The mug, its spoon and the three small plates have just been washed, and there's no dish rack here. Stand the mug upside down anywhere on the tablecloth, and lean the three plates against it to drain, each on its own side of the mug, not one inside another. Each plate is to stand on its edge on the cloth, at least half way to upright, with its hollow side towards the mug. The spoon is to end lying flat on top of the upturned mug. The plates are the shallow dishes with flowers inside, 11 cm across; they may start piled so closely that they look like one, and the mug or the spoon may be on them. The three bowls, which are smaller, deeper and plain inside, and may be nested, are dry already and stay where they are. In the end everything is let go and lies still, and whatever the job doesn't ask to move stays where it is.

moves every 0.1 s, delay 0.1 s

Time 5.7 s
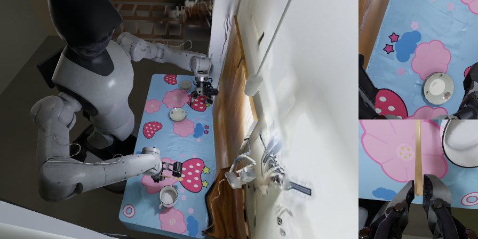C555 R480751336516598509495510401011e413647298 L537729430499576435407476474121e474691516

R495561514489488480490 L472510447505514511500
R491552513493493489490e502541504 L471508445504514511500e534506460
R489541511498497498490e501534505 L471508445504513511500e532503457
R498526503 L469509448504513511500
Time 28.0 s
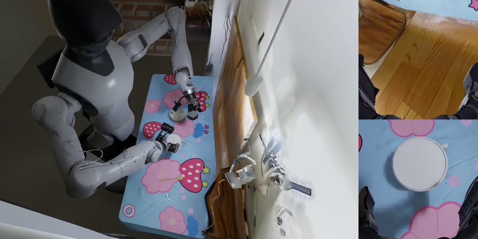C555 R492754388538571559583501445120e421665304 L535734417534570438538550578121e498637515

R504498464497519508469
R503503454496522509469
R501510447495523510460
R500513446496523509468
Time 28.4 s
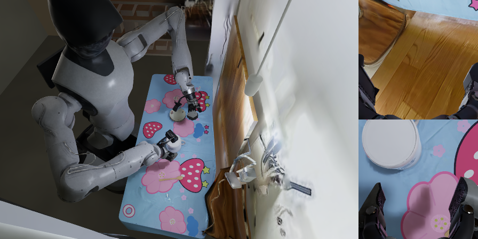C555 R492756372543580543564507423087e416664300 L535734417534570438538550578121e498637515

R499517444495525508460e479511492
R497520443495526509465e480515494
R495520454497524508470
R496517461497522506485
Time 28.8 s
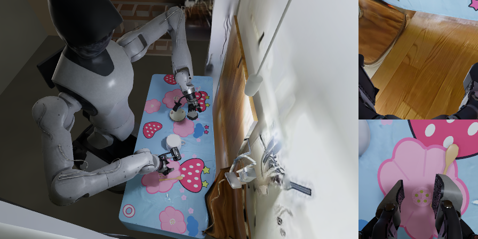C555 R491763350544587521531507405035e409667298 L535734417534570438538550578121e498637515

R496512476498515504494
R497508484498510503500
R499504493499505502500
R501501498
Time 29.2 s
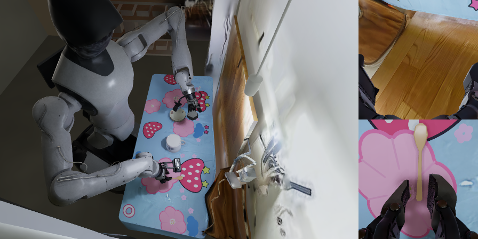C555 R490767340542590510512505401024e407669298 L535734417534570438538550578121e498637515

hold
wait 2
R501506501
R502512501
R502520502501501500500
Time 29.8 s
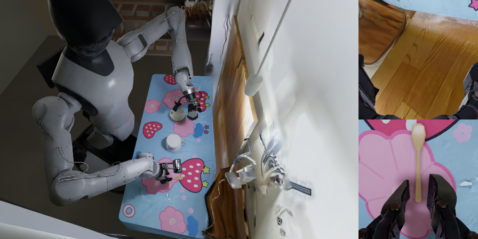C555 R490769340541591509511505401024e408670298 L535734417534570438538550578121e498637515

R502525502
R502522502
R503516502
R504510502
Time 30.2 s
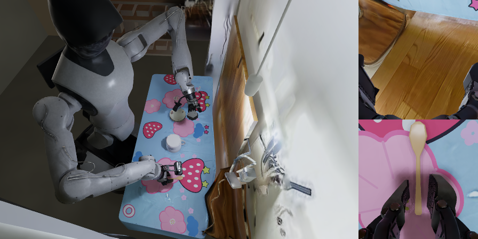C555 R492777341542590510510506401024e410674301 L535734417534570438538550578121e498637515

R503508501
R502505501
R501504500
R499504500500500500476
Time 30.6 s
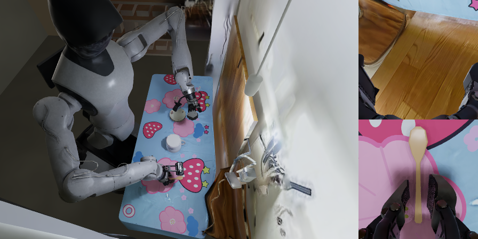C555 R493779341542590510510506401024e412676302 L535734417534570438538550578121e498637515

R497504500500500500476
R496504501500500501489
R496503501500500501491
R496503501500500501491
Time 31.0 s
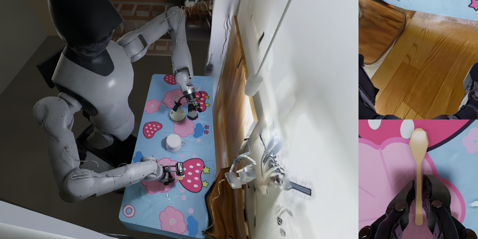C555 R494779341543590510510506401010e412676302 L535734417534570438538550578121e498637515

R497503501500500501491
R497492501
R496481501
R500472499e490491492
R502470498e489492492
R502482499
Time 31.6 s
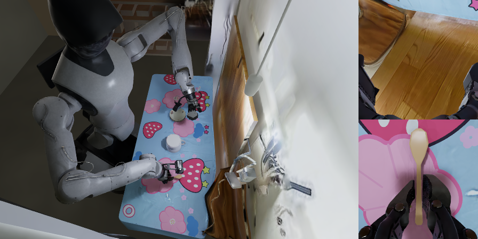C555 R492772342541591510510506401010e410673300 L535734417534570438538550578121e498637515

R502493499
hold
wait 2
R501490507500492500491 L497507505496493504493
R502482515500485500491 L495514509493486509493
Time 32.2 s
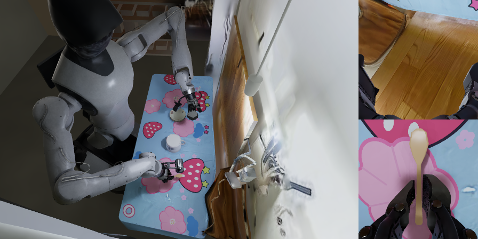C555 R493768342541591511512506401010e409672299 L535734418535570437536552578120e498637515

R505474529500476499491 L488521517493482511467
R504472542500469500491 L484522520493482510471
R504475550500468500491 L476526525494480512460
R504480553500469499491e525497513 L473527530495478512469
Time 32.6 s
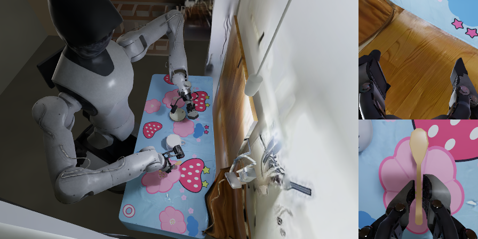C555 R493758356534591526548508412010e414666300 L531742425541568440507563577083e495642518

R502486554500469499491e527502517 L469528533494476512460
R501489556500469499491 L466528535494474513466
R500493548500473499491 L462529538495471514460
R501495539500476498491 L461527539495469514472
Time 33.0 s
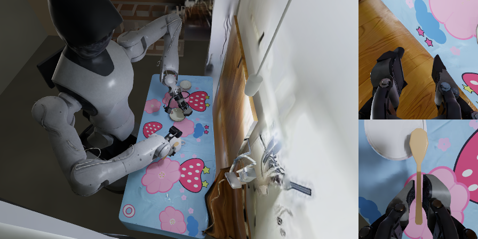C555 R493753377519590538581507442010e425665307 L520752438551570450468569565029e493647521

R501498524499484498491 L464523532496474512480e502514498
R500499515499490499491 L470517525496478509492e502514498
R500500506499495500491 L479510516497484506500
R501500502e500505501 L484507510499490505500
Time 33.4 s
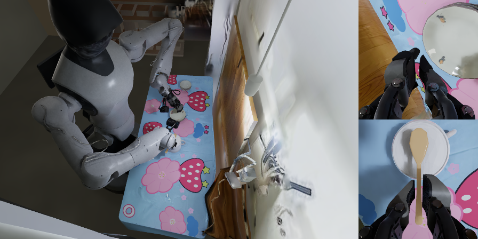C555 R493752387512590541592505461010e432665312 L508760451557575466438566542000e494651520

Re498505500 L493503504499495503500
L497501501
hold
hold
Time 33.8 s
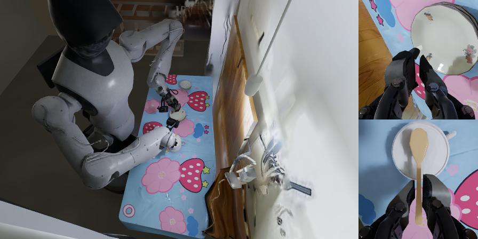C555 R493752387512591541592505462010e432666312 L506761453556577469433564537000e494653519

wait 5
R499506500500501501491
R499511500499502501491
R498515502498502501491
R497517503499502501491
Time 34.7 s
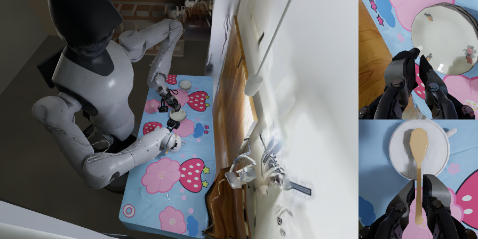C555 R493754387512591540591505460010e432667313 L506761453556577469433564537000e494653519

R498513502
R498509501
R500505501
R499504501
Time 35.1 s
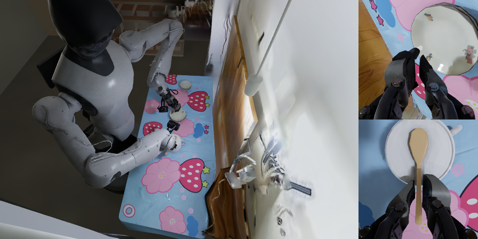C555 R493759387512591539591506458010e432669314 L506761453556577469433564537000e494653519

R499502501
R499502501
R499502501
R499502500
R499502500
R498502500
R498502500
R498501500
R499501500
R499502500
R498502500
R498501500
R498501500
R499502500499500500519
R499502500499500500519
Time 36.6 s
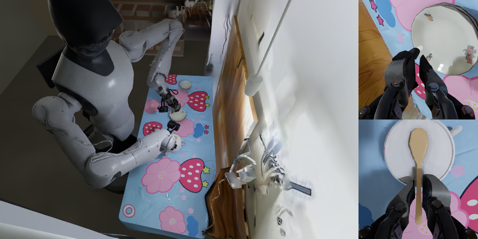C555 R493759387513591539591506458011e432670314 L506761453556577469433564537000e494653519

R498501501500499501515
R498500501
hold
hold
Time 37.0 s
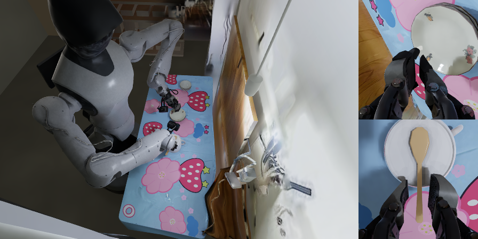C555 R493759387512591539591506458028e432670314 L506761453556577469433564537000e494653519

hold
R499496501
R499492501
R500481499
R500473495
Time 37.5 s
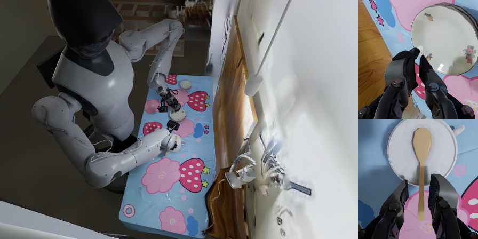C555 R492757387511592539591507459028e432668314 L506761453556577469433564537000e494653519

R501472493
R501475493
R500482495
R500487497e494499495
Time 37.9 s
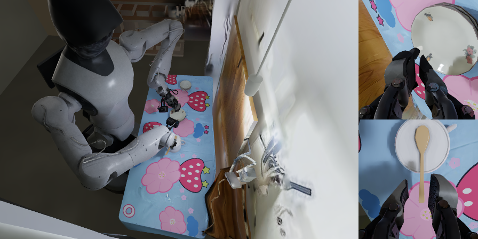C555 R492748385511591539591507459028e431664311 L506761453556577469433564537000e494653519

R500493498e496502497
R500498500
R500500501
hold
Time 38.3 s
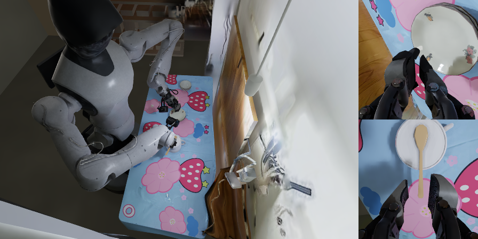C555 R492745384511591539591506458028e429663310 L506761453556577469433564537000e495653519

hold
L509503494
L518506489
L531509481
L538512477
L533514480
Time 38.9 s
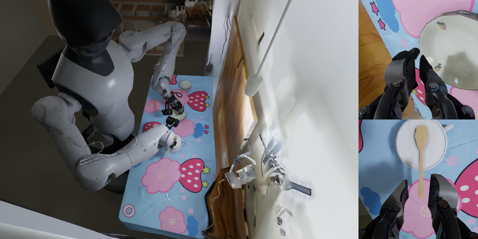C555 R492745384511591539591506459028e430663310 L514765448555577469432563537000e499654514

L523516486500501498500e510512483
L507517496e505513490
L498516501
L491510505
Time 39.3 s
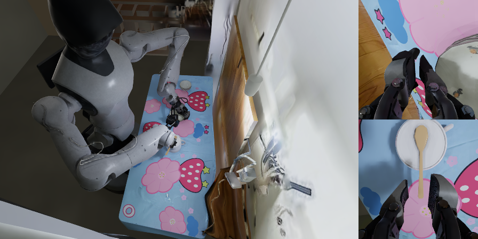C555 R492745384511591539591506459028e430663310 L521770443557576468433565537000e503658508

L488504507
L486503509
L486505509
L486505509
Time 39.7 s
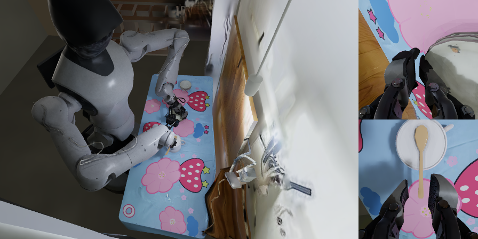C555 R492745384511591539591506459028e430663310 L517772445557576468434565537000e503660507

L485506510
L485494509
L485482509
L477473514500500500514e476485532
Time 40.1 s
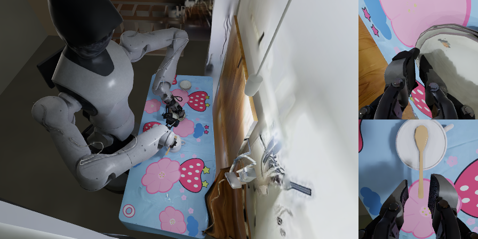C555 R492745384511591539591506459028e430663310 L512771448556576468433565538000e501659510

L467471520500500500505e468485537
L458479527501499502508
L455485527501499502505
L459495525502499502517
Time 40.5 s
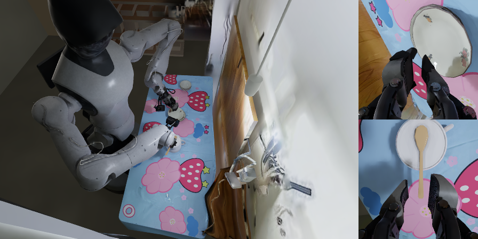C555 R492745384511591539591506459028e430663310 L499760456556576467434565538008e491653522

L464501521502499503513
L474503515501500502512
L482503511501500501506
L491502506
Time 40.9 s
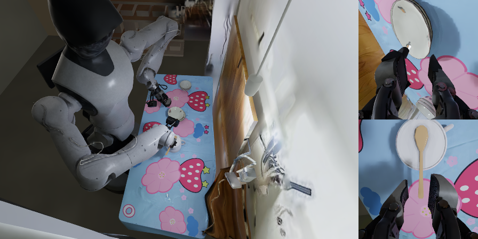C555 R492745384511591539591506459028e430663310 L487759463555577469433563538026e487653525

L496502503e496500503
L499501502e496500503
hold
hold
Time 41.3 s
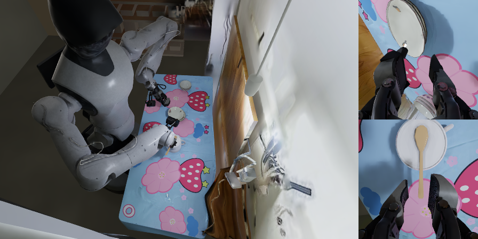C555 R492745384511591539591506459028e430663310 L485760464555578469432563539027e487654525

hold
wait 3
L502506499499499500500
L503512497
L504518496
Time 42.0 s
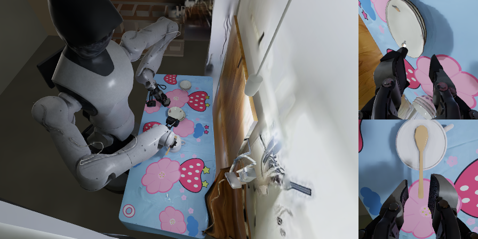C555 R492745384511591539591506459028e430663310 L486761464555578469432563537027e488655524

L506521495499501500500
L507518495
L507514495
L506509495
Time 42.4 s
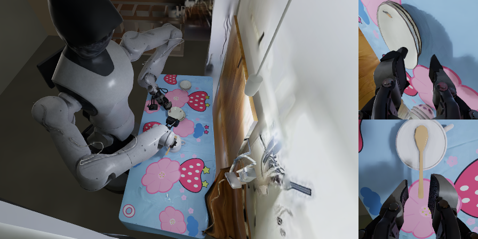C555 R492745384511591539591506459028e430663310 L488768462555577468432563537027e494661518

L505507496e500505498
L503505497e498504500
L502504499
L500503500500499500473
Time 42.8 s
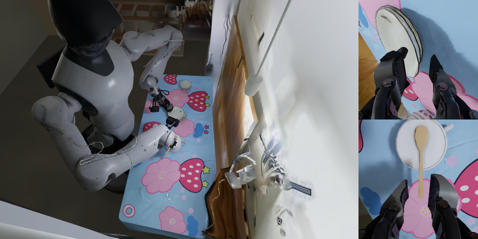C555 R492745384511591539591506459028e430663310 L490771461555577468432564537027e494663517

L499501499500500500473
L499500499500500501486
hold
hold
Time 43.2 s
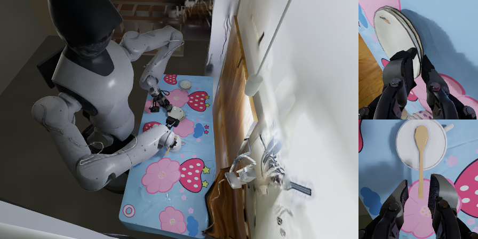C555 R492745384511591539591506459028e430663310 L491771460555577468432564537005e494663517

hold
L499489500
L499478500
L501472499
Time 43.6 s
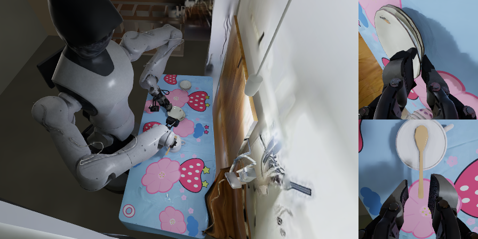C555 R492745384511591539591506459028e430663310 L490769461554578468432563538005e493661519

L502472499
L502483499
L502494499
hold
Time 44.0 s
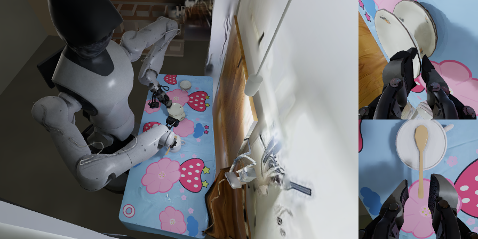C555 R492745384511591539591506459028e429663309 L490761461554578468432563537005e487653525

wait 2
R497495491505502501500 L507497494492496501496
R494491482509504502500 L515495489485492503496
R492488464512507504500 L527493484478487505496
R490485456514508504500 L533489477472484507496
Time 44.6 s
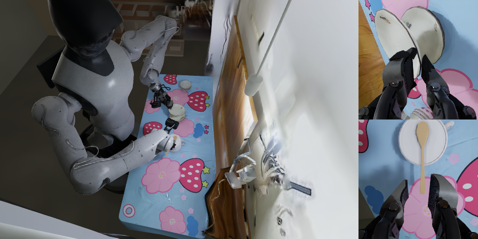C555 R490743380510588547590512457028e424663305 L493759457554575460426564520005e485652527

R493487456510509503500 L535487473471484509496
R494490462507508502500 L534486471470485511496
R497492474504506501500e478503491 L532484467470485513496
R499494481501506500500e484504494 L530484464471485515496
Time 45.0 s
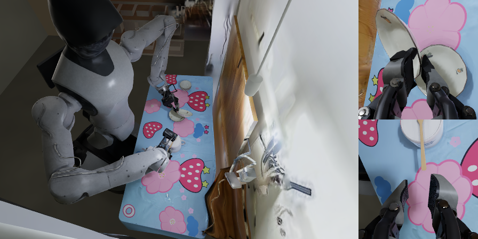C555 R486738366512581558585522451028e411663298 L505754445553562442416548475005e485651527

R499497492501503500500 L526482459472486518496
R499499497 L524482457472487520496
L521480454473486521496
L518481454475485523496e511515488
